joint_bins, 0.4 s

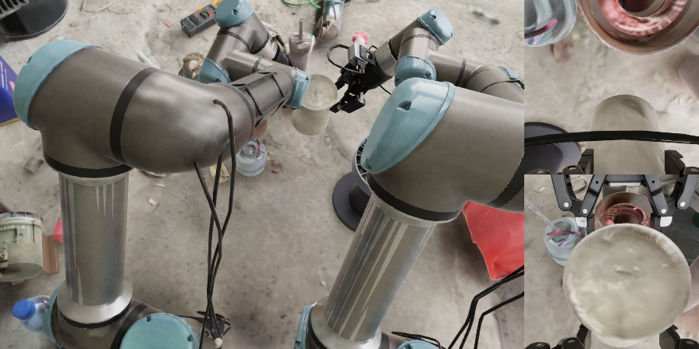R joints 76 -60 94 -116 -59 73, 650 -85 202, 0 53 -85, 100 2 1, 64. L joints 73 -58 97 -141 -119 68, 647 15 205, 3 -52 -86, 100 3 2, 66. Camera -12 57 1034, 45 3 -89, 10 -100 2

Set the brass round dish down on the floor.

124 133 131 123 127 123 76 124 135 129 118 129 123 78
